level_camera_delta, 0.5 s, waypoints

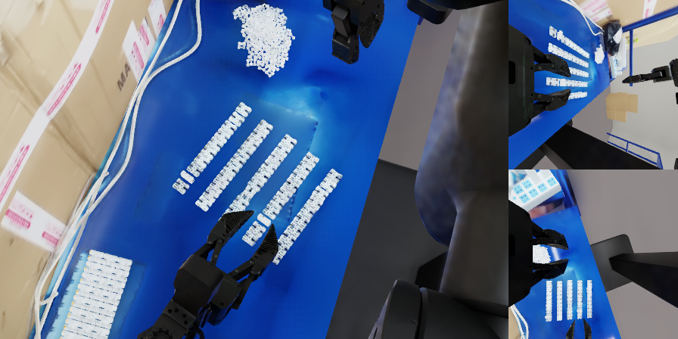R 149 836 433, 14 98 -11, -60 0 -80, 25. L 8 937 200, 51 41 75, 83 0 -56, 33. Camera 987, 0 96 29, 100 0 0

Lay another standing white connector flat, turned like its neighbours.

R500500500500500500501 L501534506501506500499
